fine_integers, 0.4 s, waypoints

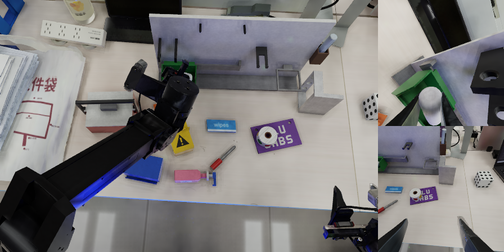R 234 -295 207, 86 7 -50, 9 -100 0, 67. L 512 75 98, 85 11 -51, 50 -44 74, 24. Camera 162 13 759, 31 1 -95, 5 -100 1
23390,-29454,20710,-26819,-1189,-15547,6692,51234,7471,9821,20067,13258,12264,2426

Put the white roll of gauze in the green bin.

23385,-29450,20724,-26817,-1189,-15549,6772,51686,7173,8798,20066,13184,12159,1344
